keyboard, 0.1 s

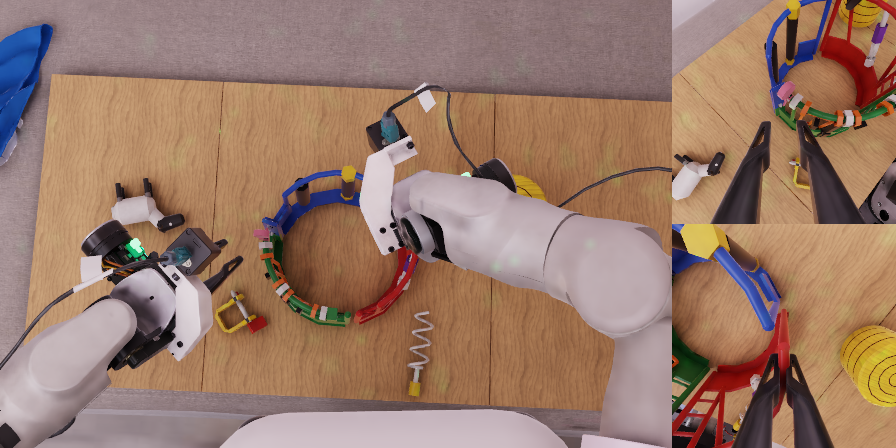R 71 935 181, -13 97 22, 89 2 46, 6. L -104 889 128, 57 64 52, 67 0 -74, 19. Camera 1058, 0 98 18, 100 0 0

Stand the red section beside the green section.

R> f1 x6 L> x1
